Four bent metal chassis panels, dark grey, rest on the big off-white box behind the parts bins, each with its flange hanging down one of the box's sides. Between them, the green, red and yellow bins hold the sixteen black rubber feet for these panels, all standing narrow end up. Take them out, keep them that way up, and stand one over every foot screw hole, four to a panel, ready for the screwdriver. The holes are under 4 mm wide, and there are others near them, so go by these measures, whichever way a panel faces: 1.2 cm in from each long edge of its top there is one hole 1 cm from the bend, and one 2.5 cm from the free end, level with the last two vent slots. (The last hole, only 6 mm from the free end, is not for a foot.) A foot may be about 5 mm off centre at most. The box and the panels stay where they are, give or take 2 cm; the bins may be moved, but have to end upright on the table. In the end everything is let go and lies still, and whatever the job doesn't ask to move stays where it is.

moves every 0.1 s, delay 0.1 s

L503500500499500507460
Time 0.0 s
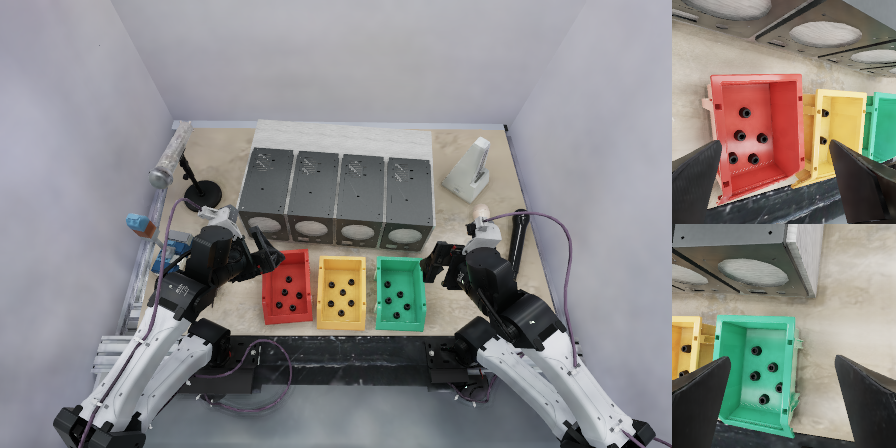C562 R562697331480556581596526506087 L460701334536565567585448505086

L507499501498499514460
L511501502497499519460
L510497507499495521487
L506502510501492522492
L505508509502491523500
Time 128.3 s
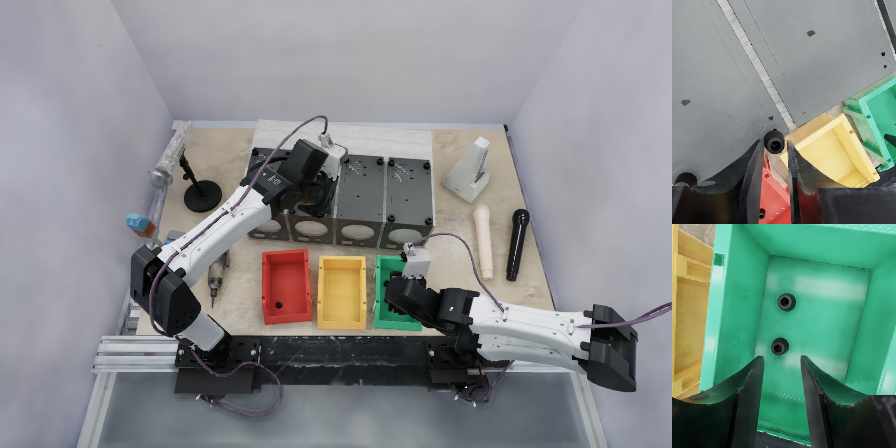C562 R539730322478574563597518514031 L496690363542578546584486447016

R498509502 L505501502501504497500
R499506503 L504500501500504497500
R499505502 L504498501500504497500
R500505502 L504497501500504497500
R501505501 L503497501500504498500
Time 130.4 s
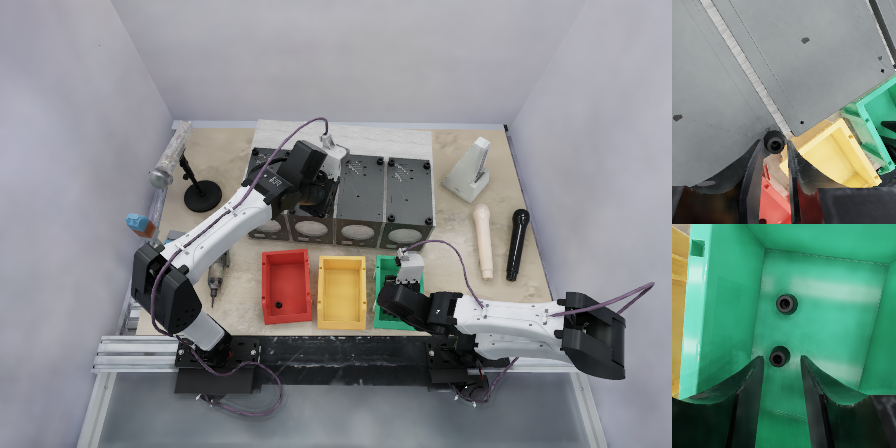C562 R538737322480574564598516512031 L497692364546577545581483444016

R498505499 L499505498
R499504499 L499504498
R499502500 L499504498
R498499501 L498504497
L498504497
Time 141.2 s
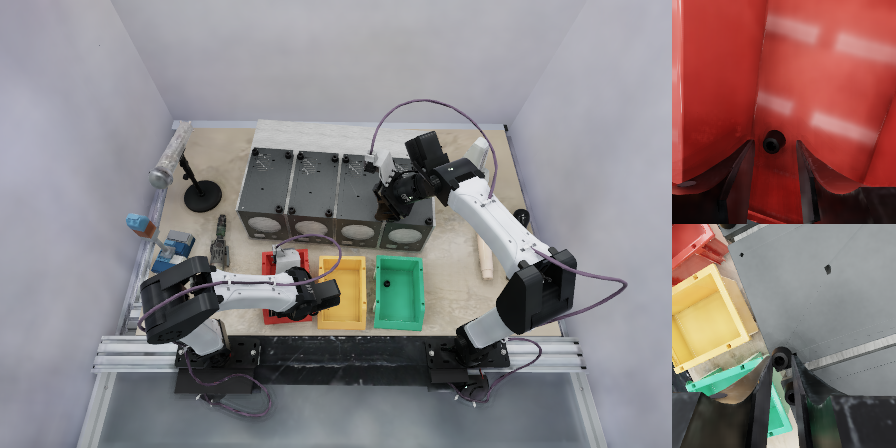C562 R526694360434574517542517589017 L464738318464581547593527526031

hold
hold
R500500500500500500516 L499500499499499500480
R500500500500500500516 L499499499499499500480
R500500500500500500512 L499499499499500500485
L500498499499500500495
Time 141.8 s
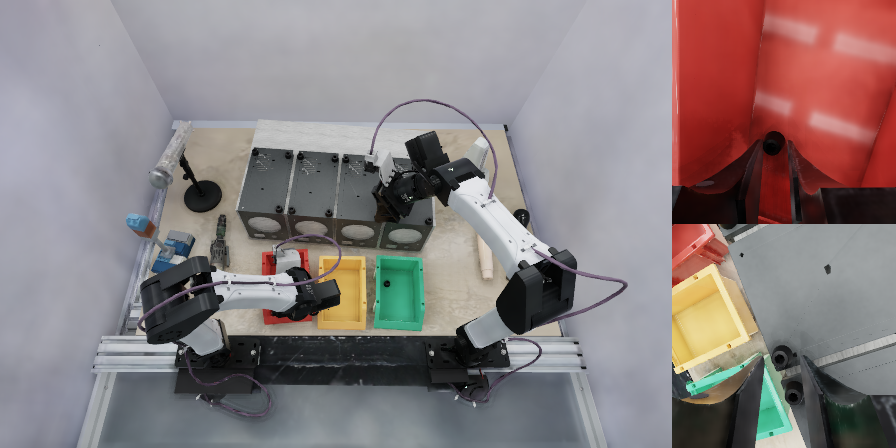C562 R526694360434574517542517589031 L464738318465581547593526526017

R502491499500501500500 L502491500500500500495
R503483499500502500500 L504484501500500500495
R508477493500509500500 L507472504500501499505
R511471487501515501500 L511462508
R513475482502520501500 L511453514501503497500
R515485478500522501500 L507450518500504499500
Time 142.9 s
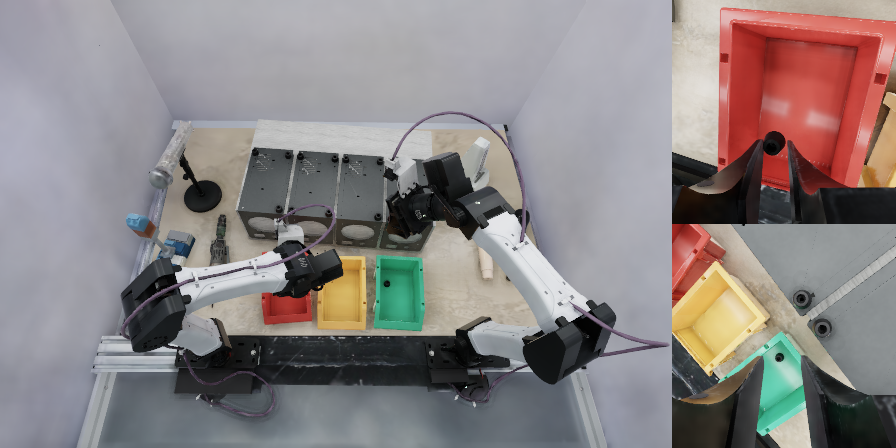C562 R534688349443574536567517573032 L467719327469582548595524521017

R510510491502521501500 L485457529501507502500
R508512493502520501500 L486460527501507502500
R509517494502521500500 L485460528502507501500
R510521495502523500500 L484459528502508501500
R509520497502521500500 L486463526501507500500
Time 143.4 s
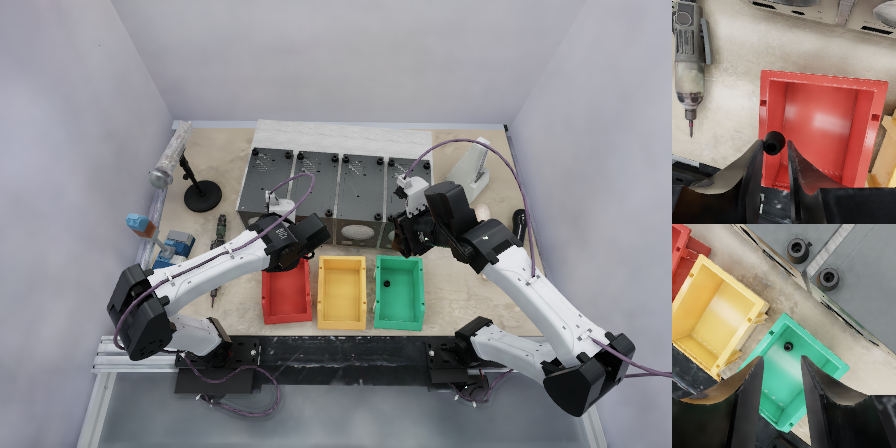C562 R537693341451573547580517557032 L461707337469582549595526517017

R510522497502522500500 L487462527501507500500
R510524498503523500500 L487463528501508499500
R509521499503519500500 L491469522500507499500
R509524499503520500500 L490470524500507499500
R508527500503521501500 L491471526500508498500
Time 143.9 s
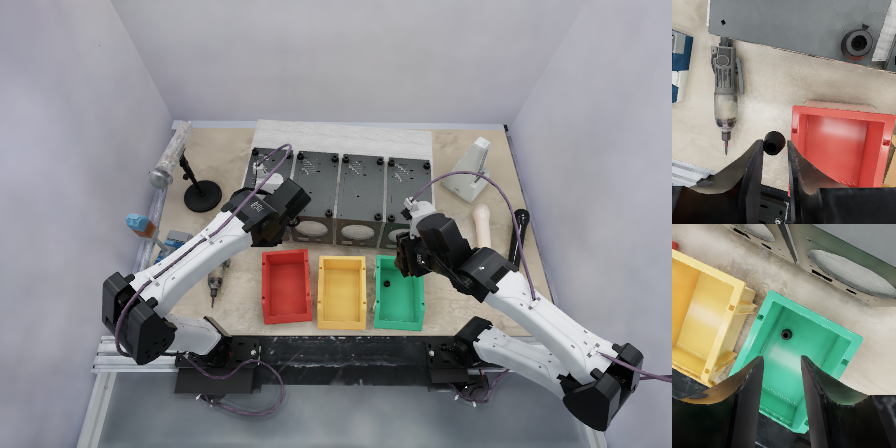C562 R541704335463574556590516540032 L454696347470581551595528513016

R504535499503521501500 L488471532500507498500
R502539499502521501500 L487474535500508499500
R498536505503519501500 L490480536500509499500
R495531509503517502500 L493485535501509498500
R494524512503514502500 L497487533503508497500
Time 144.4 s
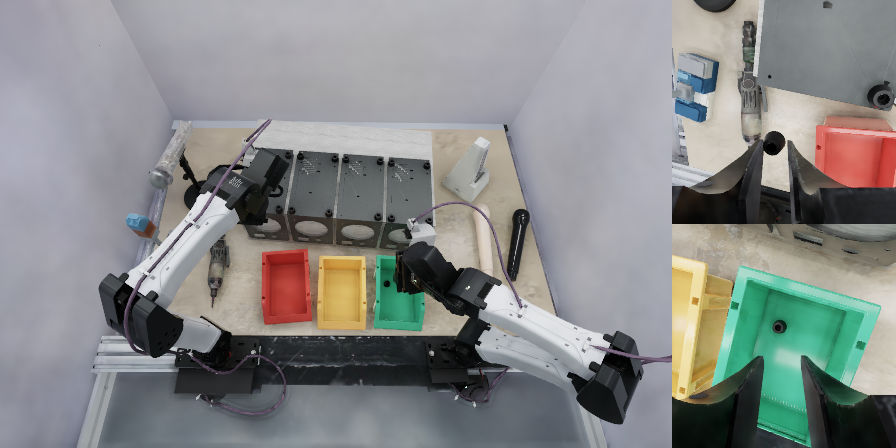C562 R542719330474575560596516523032 L446689356470581550595530507016

R493519512504511502500 L500491530504507496500
R493514512504508502500 L502493527505506495500
R494513510504507501500 L502495526506505495500
R496512509503506500500 L503495524506503495500
R497508508503504500500 L505495521506503495500
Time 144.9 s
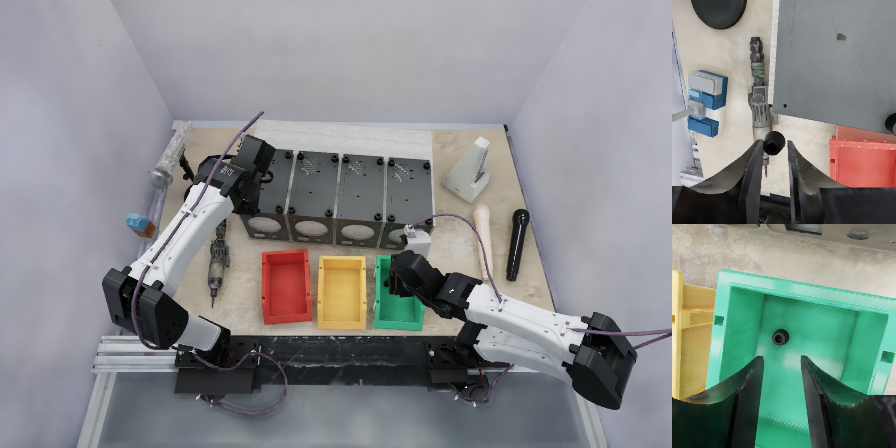C562 R540727331477575563597518514032 L443689362473582550595531502016

R499508507503503499500 L505498518505502495500
R499508507503503499500 L505500516505502495500
R500510506502503498500 L504503515504501496500
R500511506502503498500 L503505513504501496500
R500509505502503498500 L504504513504501496500
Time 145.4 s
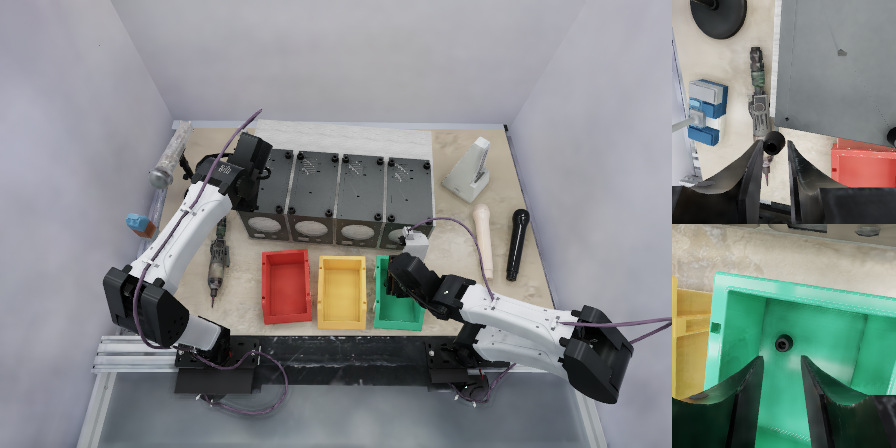C562 R539730332477574563597520512032 L442690365474582551595530501016

R501506505502502498500 L504502512504501496500
R501503505502502498500 L505498512504501496500
R502502505502502497500 L506497511504501496500
R503503504502502497500 L505497511504501496500
R503503504502502497500 L505497511504501496500
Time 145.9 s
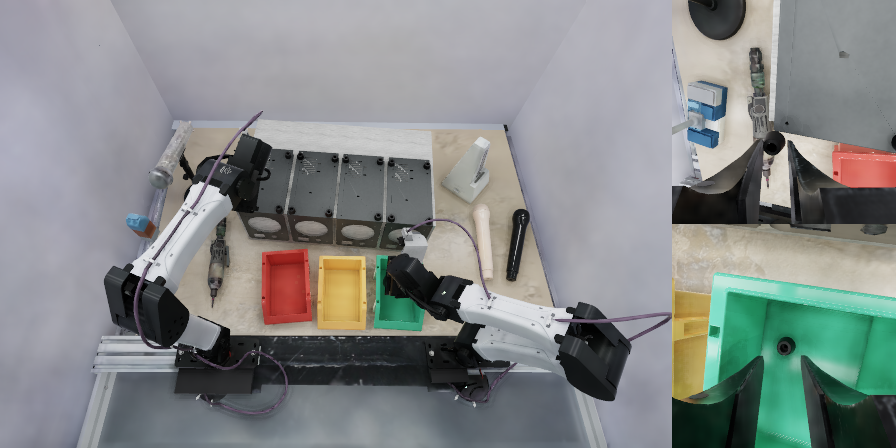C562 R538731332477574564597520512032 L442691365474582551595530500016

R503502504501502497500 L505497510504500496500
R502501503 L504498507503500497500
R501500502 L503499504
L501499502
R499498501
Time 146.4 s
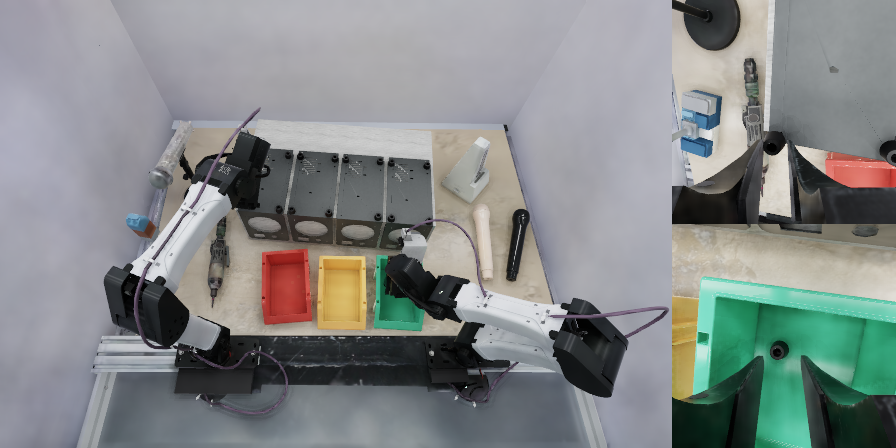C562 R539733333480574565598517510032 L443690368477581554596527500016

R499498501
R498498500
R498498500
R498498500
R499498500
R499498500
R499498500
R499498500
R499498500
R499498500
R499498501
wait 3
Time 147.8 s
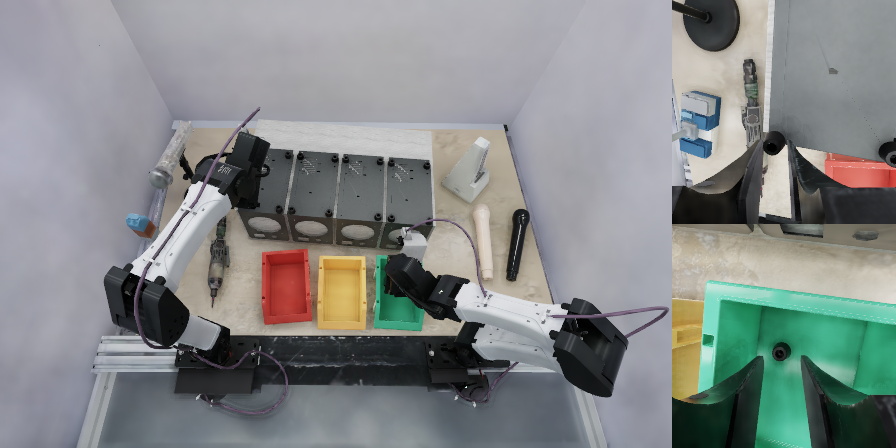C562 R539732333480573565598518510032 L443690368477581554596526501016

hold
R498506500 L500502500
R496509501 L501505501
R496510501 L501505502
R495510502 L500507501
R495510502 L500508501
R496512501 L500508500
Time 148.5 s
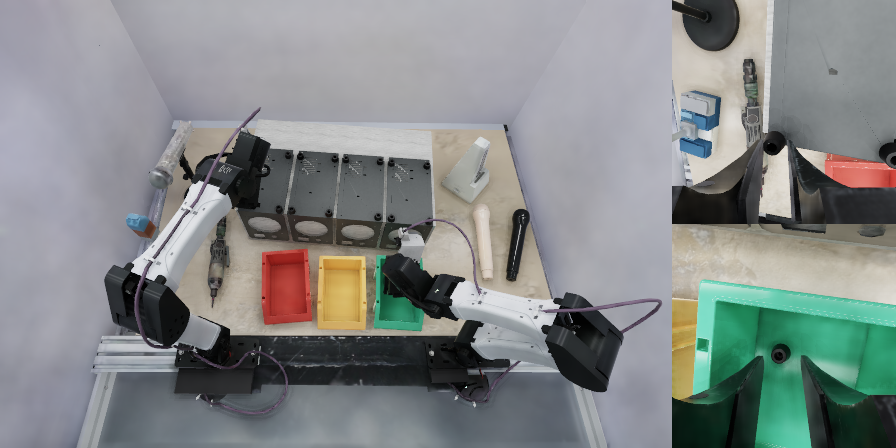C562 R538734334481574564598516510032 L443691368477581554596527500016

R498512499 L500507500
R501514497 L500505501
R503516495 L500504502
R505515495 L500503502
R505513496 L500503501
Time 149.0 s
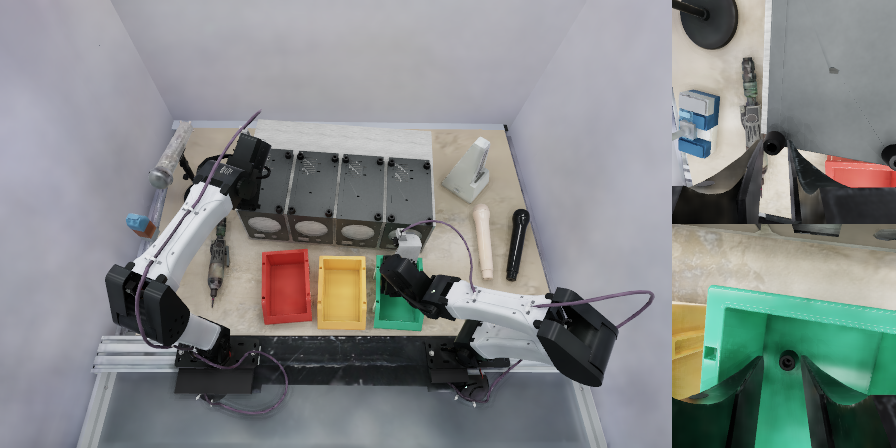C562 R536735334480573565598518511032 L443692368477581554596527500016

R504510497 L500502501
R505509497
R505510497
R505510497
R505508497
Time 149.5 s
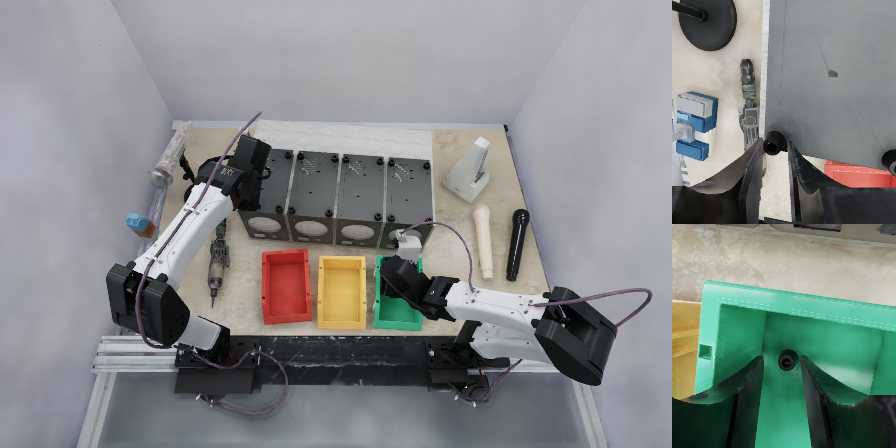C562 R537737334479573565598518511032 L443693368477581554596527501016

R503505498
hold
hold
hold
hold
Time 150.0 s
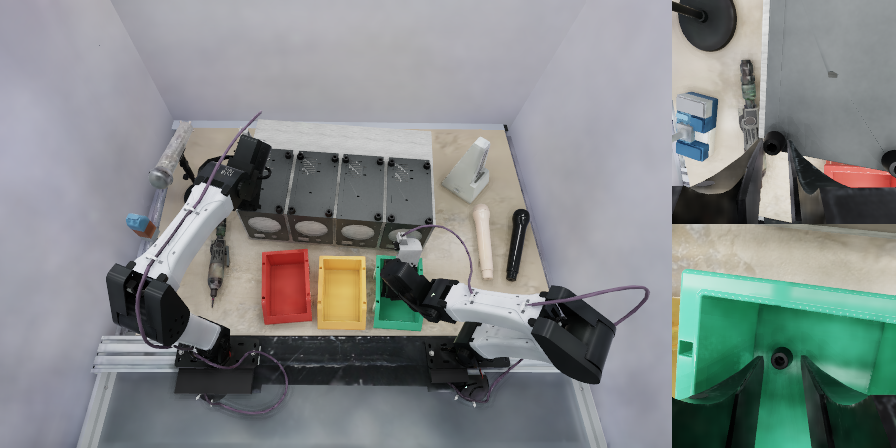C562 R537738333480573565598518510032 L443693368477581554596527501016

hold
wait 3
R501500500500499500480 L499499499500500500515
R501499500500499500480 L499499499500500500515
R500499500500499500486 L499499499500500500513
R499498500500500500495
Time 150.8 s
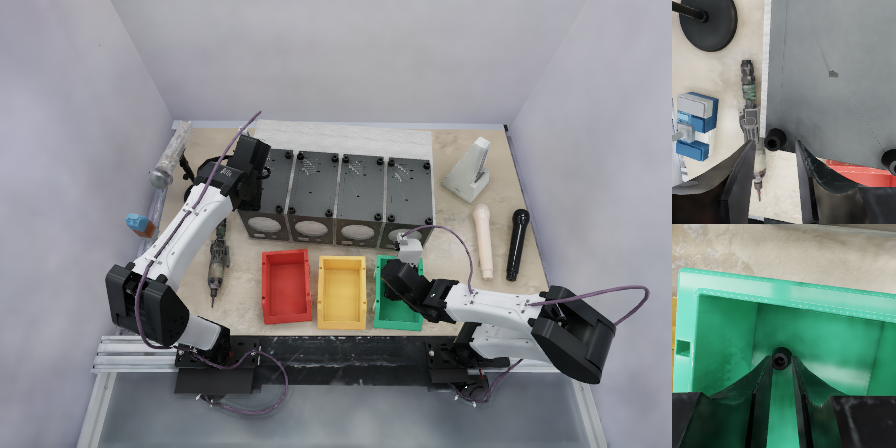C562 R538739333480573565598517510017 L443693368477581554596526501030

R500490499500500500495 L502493499
R502482498501500499495 L505486498
R504469496502500498505 L510474497500501499500
R504458496503500498500 L515463497
R504444495504499496500 L523459492502501495500
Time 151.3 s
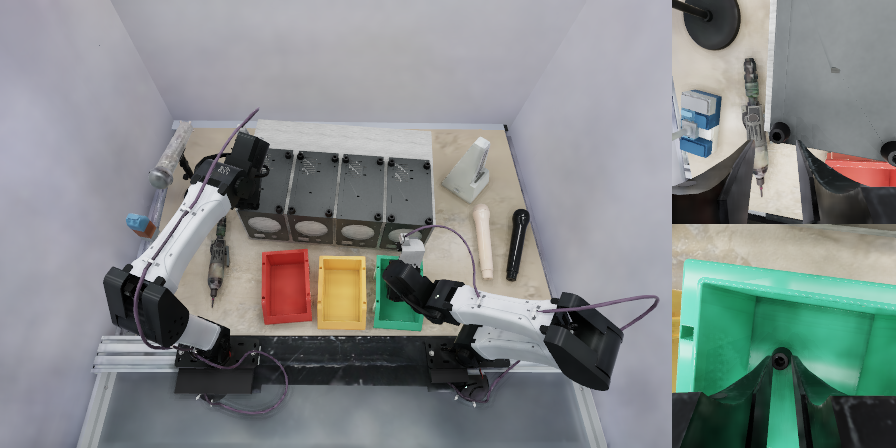C562 R539735332480573565598517511017 L443688368478580555597526501031

R508438494503498494500 L528463485502501494500
R506442498502496493500 L526476482500501494500
R504449503500494493500 L521483482499500495500
R502460506499492492500 L516486485500499495500
R495464511498489493500 L514485488501499495500
